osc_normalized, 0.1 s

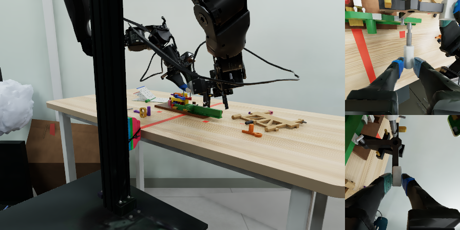R 336 -144 128, 77 61 -19, 3 27 96, 15. L 265 -75 113, 20 -48 -85, -9 -87 48, 16. Camera -400 -547 230, 75 61 -25, 63 -77 0

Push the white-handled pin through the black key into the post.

[0.021, -0.005, 0.004, 0.000, 0.000, 0.000, 1.00, 0.020, 0.002, 0.002, 0.017, -0.001, -0.001, 1.00]
